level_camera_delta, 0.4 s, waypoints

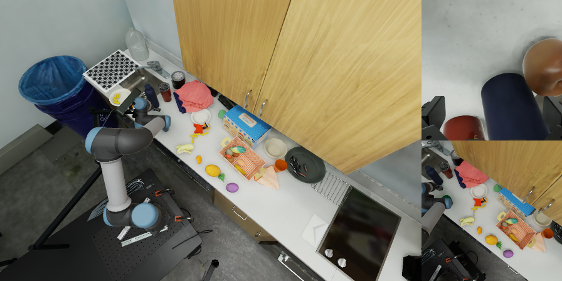R -433 1190 885, -2 85 53, -95 -18 27, 85. Camera 1272, 0 89 46, 100 0 0

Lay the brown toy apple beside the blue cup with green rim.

R443497510502504500501
